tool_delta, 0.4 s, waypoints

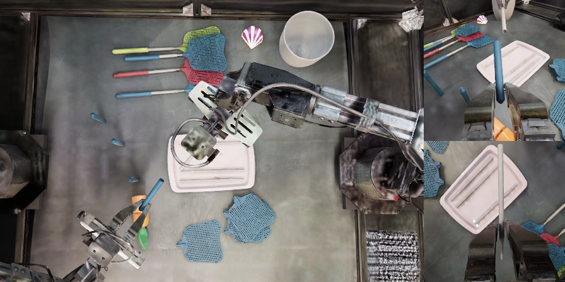R 32 691 89, -18 96 -22, -76 1 65, 7. L -123 733 -73, 60 35 72, 78 -2 -63, 11. Camera 854, 4 99 10, 100 -4 0

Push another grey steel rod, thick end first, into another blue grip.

R501500499500500500493 L500510511499510502489
